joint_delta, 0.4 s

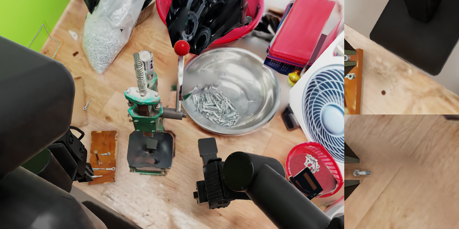R joints -44 -50 87 -100 -97 55 -40, 262 -217 25, 0 -1 -100, 56 -83 1, 26. L joints 32 4 -25 -118 100 -50 80, 159 120 42, -3 -21 -98, 87 47 -13, 9. Camera 58 -206 947, 38 20 -90, 46 -89 0

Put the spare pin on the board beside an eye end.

R505510506519517491514499 L473542466515552456466491
